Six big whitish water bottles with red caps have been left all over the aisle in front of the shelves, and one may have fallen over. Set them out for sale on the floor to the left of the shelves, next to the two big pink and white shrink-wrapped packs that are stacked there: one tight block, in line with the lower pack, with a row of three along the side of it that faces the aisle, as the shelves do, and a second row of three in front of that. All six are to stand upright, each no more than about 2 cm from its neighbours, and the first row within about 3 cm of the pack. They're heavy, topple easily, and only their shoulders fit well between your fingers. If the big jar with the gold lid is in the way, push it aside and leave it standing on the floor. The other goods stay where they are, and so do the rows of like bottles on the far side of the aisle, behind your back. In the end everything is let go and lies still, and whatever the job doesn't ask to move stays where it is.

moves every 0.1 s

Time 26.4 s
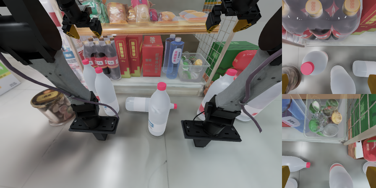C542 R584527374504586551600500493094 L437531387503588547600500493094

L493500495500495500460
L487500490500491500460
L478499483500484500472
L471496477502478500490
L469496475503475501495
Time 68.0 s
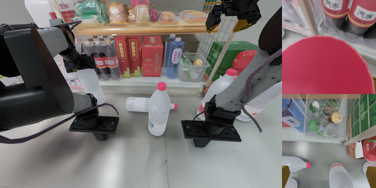C542 R584527374504586551600500493094 L422565376480574564595500530074

L466491497502489500490
L471492498502491500490
L468491497502490501490
L466491495503489501490
L469491496503490500490
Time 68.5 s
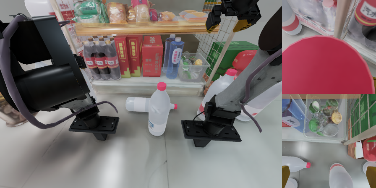C542 R584527374504586551600500493094 L408565373469574559588500547074

L466491495503490501490
L464491494503490501490
L463491494503490500490
L462490494502491501490
L461489494503492501490
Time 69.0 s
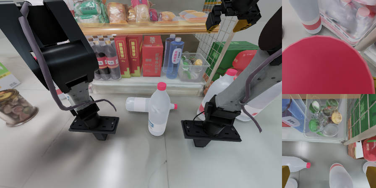C542 R584527374504586551600500493094 L392564370458575552577500563074

L460488495503492501490
L472489497503495501490
L472488499503496501490
L468488499503496501490
L460489499504495501490
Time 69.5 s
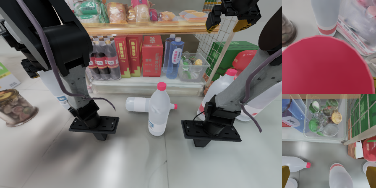C542 R584527374504586551600500493094 L377564367453575546569499572074

L471488499503497502490
L471486501503498502490
L468486503503499502490
L465488504504499501490
L462487504503499502490
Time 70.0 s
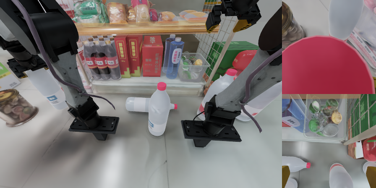C542 R584527374504586551600500493094 L363563368449575542564499577074

L461484506503499502490
L466483508504501502490
L467482512504502502490
L467482516504503502490
L475483515504504502490
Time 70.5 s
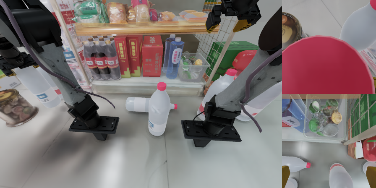C542 R584527374504586551600500493094 L346562372448575541562500579074

L479485517504505502490
L481485520504506502490
L485494518504506501490
L491501513504505502490
L500508508504505501490
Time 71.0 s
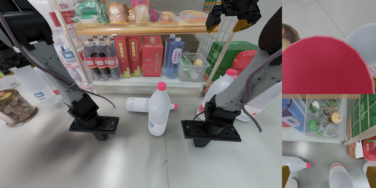C542 R584527374504586551600500493094 L337564377448575542563500578074

L504514505504504501490
L508521503503504500490
L513530500502504497490
L516536498500504495490
L516535498500504495490
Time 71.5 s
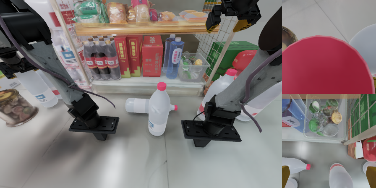C542 R584527374504586551600500493094 L336571378446572543563501578074

L515528499501504496490
L513515500502504498490
L512509500502504499490
L514513499501504497490
L514514499501504497490
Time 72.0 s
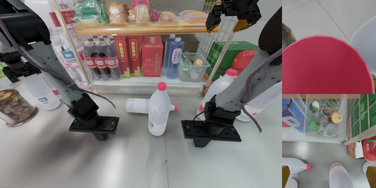C542 R584527374504586551600500493094 L335575378446572544563501578074

L514513499501504496490
L515513499501504496490
L515513498501504496490
L515513498501504496490
L516513498501504495517
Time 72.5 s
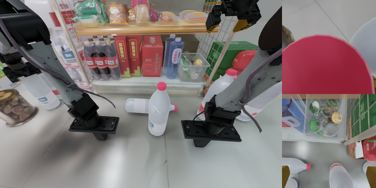C542 R584527374504586551600500493094 L335575379445570545564501577074

L516513497500503495517
L516513497500502494514
L516531492495500490500
L513545490493499488500
L508538491493498490500
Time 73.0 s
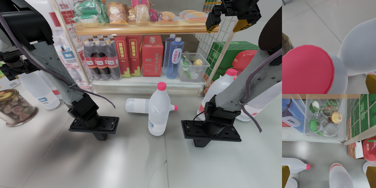C542 R584527374504586551600500493094 L338571380445567550567499575089

L502523492494497494500
L500512492494496495500
L499505495496497497500
L496499498
L493494500500498503500
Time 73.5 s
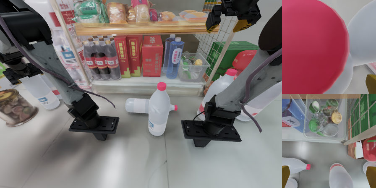C542 R584527374504586551600500493094 L340577377449573545565499576089

L493494500500498503500
L493494500
L494494500
L494494500
L495494501
L496495501
L497495502
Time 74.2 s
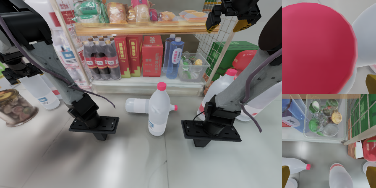C542 R584527374504586551600500493094 L339576377447573544564500577089

L497496502
L498497502
L499499502
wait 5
L503492499
L505483496
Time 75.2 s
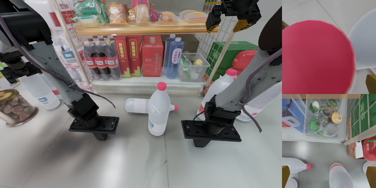C542 R584527374504586551600500493094 L338575377447573544564500577089

L511466492
L514448488
L516430486502499504500
L517423485503498506500
L525440483503499506500
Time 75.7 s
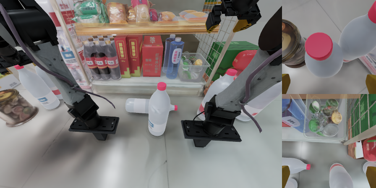C542 R584527374504586551600500493094 L345558374449574543564500577089

L532459482502499504500
L533476482
L539491482500500500500
L544502482
L543507484498501498500
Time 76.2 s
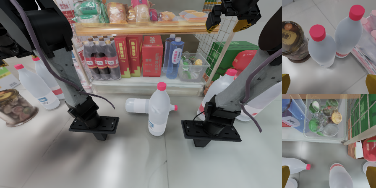C542 R584527374504586551600500493094 L357547368446571545564500577089

L543505485499502498500
L545506485499503498500
L542507486499503498500
L543506487499503499500
L545507486499504499500
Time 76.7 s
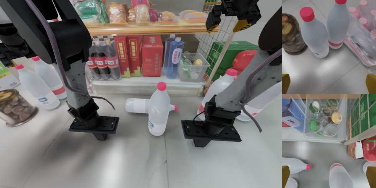C542 R584527374504586551600500493094 L373546364447571547567501574089

L542509486499503498500
L541508488499505499500
L544510490498506498500
L545511491498507497500
L543509501499511498500
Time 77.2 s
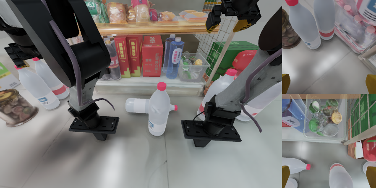C542 R584527374504586551600500493094 L390545361451571551573501569089

L542510509499514499500
L536513511498514498500
L535513513497515497500
L536513517497516497500
L530513513497513498500
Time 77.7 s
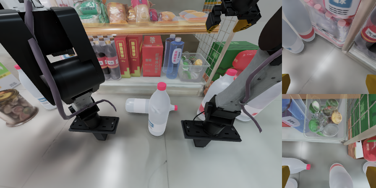C542 R584527374504586551600500493094 L404545369464570561587501550089

L530512511498513498500
L533512511497514499500
L529511509498512499500
L531511507497512499500
L534512507497514499500
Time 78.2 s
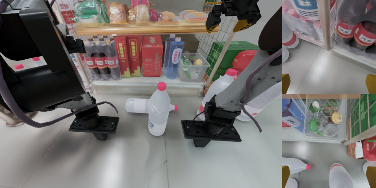C542 R584527374504586551600500493094 L416546376477570567595501531089

L529511505498512499500
L530511503498512499500
L535511503497514499500
L530511501497512499500
L531511499497512499500
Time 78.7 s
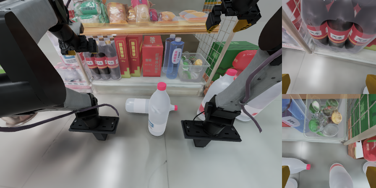C542 R584527374504586551600500493094 L430546380492570571599501510089

L535511499497514499500
L530511497497512499500
L530511495497512500500
L534511494497514500500
L529511493497512500500
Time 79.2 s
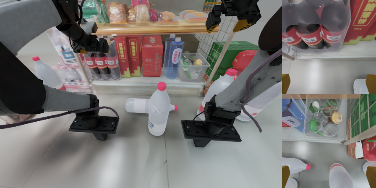C542 R584527374504586551600500493094 L445546381508571570599501488089

L529511491497512500500
L533511489497514500500
L527511489498512500500
L528511487498512501500
L532511485498514501500
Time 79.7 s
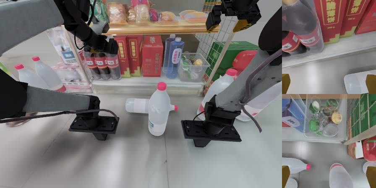C542 R584527374504586551600500493094 L459546379522570567595501468089

L526511486497512501500
L525511485497512501500
L529511482497514501500
L525511483497512501500
L524511481498512501500
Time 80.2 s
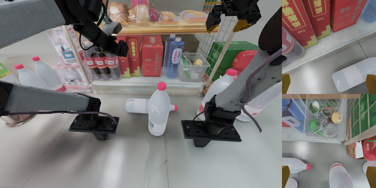C542 R584527374504586551600500493094 L472546374536571561586501449089

L527511478498514501500
L521511480498511501500
L521511478498512502500
L523510475498514502500
L518510478498511502500
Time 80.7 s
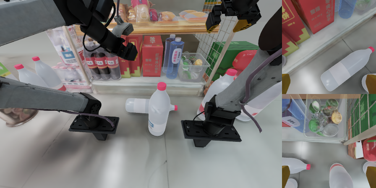C542 R584527374504586551600500493094 L485546366548571552573501432089

L517510476498512502500
L520510472498514502500
L516510476498512502500
L515510474498512502500
L516510469499514502500
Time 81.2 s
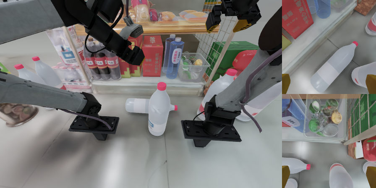C542 R584527374504586551600500493094 L494546356557571541558501418089

L512510474499512502500
L511510472499512502500
L512510468499514502500
L509510472499512502500
L507512471499512502500
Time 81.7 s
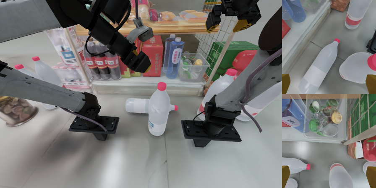C542 R584527374504586551600500493094 L502546343565571528539501408089

L507513467499513502500
L505514472499511502500
L504516477499509502500
L503518480500508502500
L502520480500508502500
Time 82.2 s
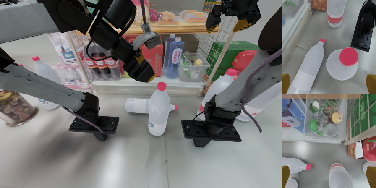C542 R584527374504586551600500493094 L507548331569571516522500402089

L500519483500507503500
L499517487500505502500
L497514493500503502500
L497515495
L498515495500502502500
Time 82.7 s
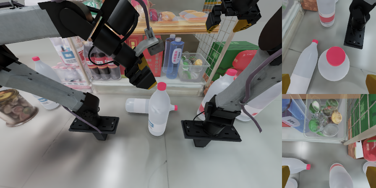C542 R584527374504586551600500493094 L509550327570571511515500401089

L499516494500502502500
L499516495500502503500
L499516494500502503500
L498516495500502503500
L496516497500501503500
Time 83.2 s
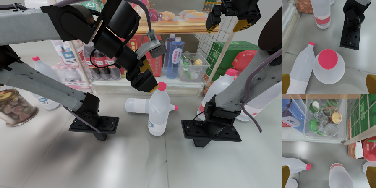C542 R584527374504586551600500493094 L510551324571569508512500401089

L495514500500500504500
L495513500500500503500
L495512500
L495512500
L496509501
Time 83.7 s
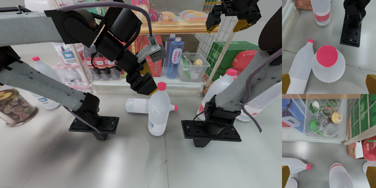C542 R584527374504586551600500493094 L510554324570571508511500401089

L498505501
L498503501
L498502501
hold
hold
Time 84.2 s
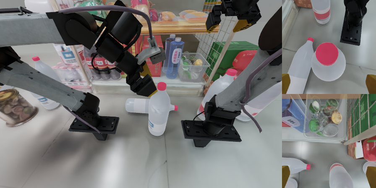C542 R584527374504586551600500493094 L509555324569572508511500401089

hold
L503507501
L506514501
L510527502
L513536502
L514540503
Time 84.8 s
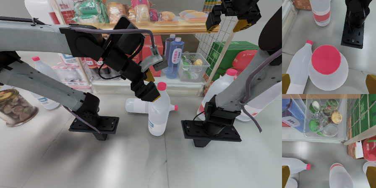C542 R584527374504586551600500493094 L513563325571570508511500401089

L513542503500499503500
L511535502
L508528502
L505515502
L502508501
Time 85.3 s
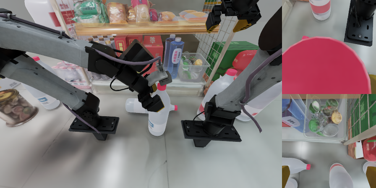C542 R584527374504586551600500493094 L517576325569572508512500401089

L501502501
L502501501
L502501501
L501501501
hold
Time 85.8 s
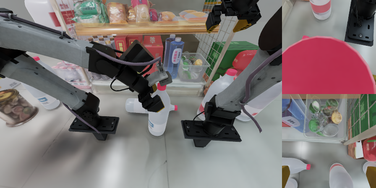C542 R584527374504586551600500493094 L517576325569572509512501401089

hold
L501500500500500500460
L501501500500500500460
L500500501500500500460
L500500500500500500460
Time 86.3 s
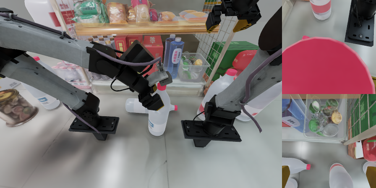C542 R584527374504586551600500493094 L517576325569572509512500401075

L500500500500500500460
hold
L510483502501500493490
L520467503502500485490
L519468502502500486490
L516469502502500487490
L513469502501500488490
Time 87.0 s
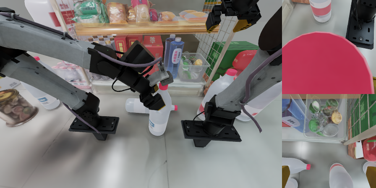C542 R584527374504586551600500493094 L518576326570571509512501401074

L513469502501500488490
L513469501501500488490
L513469501501500488490
L509453501501500491490
L505436500501500495490
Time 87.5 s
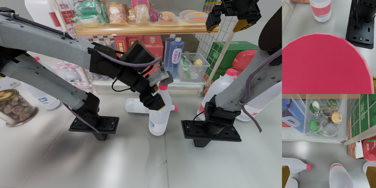C542 R584527374504586551600500493094 L517575326568573509512500401074

L504420500501500496490
L512422502501500489490
L521431503502500483490
L516428502502500486490
L507424500501500492490
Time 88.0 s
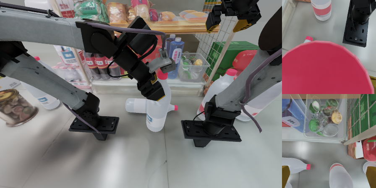C542 R584527374504586551600500493094 L516562325563577508512500401074

L503416500501500495490
L508429501501500491490
L511444502502500488490
L511459501502500488490
L507468501501500491490
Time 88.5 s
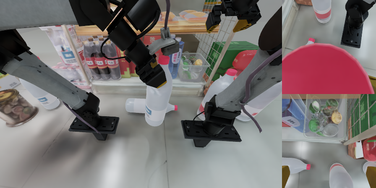C542 R584527374504586551600500493094 L515550325562578508512500401074

L506470501501500492490
L506469501501500491490
L506470501501501491490
L506474501501500492490
L504482500501501494490
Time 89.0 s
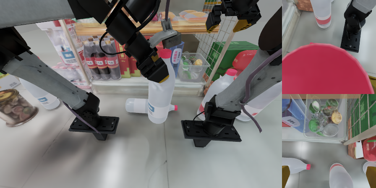C542 R584527374504586551600500493094 L517545325566575508512500401074

L501490500501500496490
L500495500
L499497500
L499497500
L499497500
L499497500
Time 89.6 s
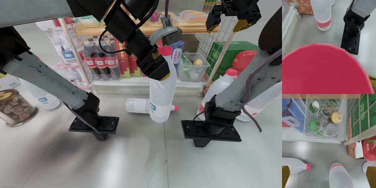C542 R584527374504586551600500493094 L517543325567574509512500401074

L499498500
hold
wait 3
L498501503500499501490
L495502507500497501490
L488502517500493501490
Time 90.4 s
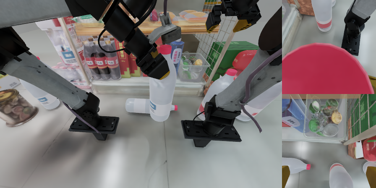C542 R584527374504586551600500493094 L517543327568573510514500401074

L480503526500489501490
L473506533500485501490
L470511535500483503490
L473517530499485504490
L472523529498485506490
